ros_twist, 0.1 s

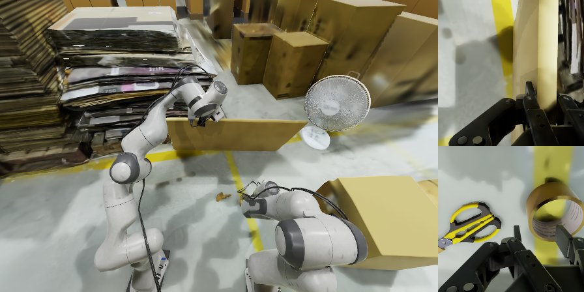R 383 -263 102, 28 7 -96, -21 98 1, 45. L 654 120 488, 34 38 -86, 91 10 40, 19. Camera -121 -48 1152, 67 4 -75, 9 -100 3

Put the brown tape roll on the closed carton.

right_twist: {linear: {x: 0.033, y: 0.008, z: -0.117}, angular: {x: -0.10, y: -0.01, z: -0.07}}
right_gripper: {position: 0.045}
left_twist: {linear: {x: 0.000, y: 0.000, z: 0.000}, angular: {x: 0.00, y: 0.00, z: 0.00}}
left_gripper: {position: 0.000}
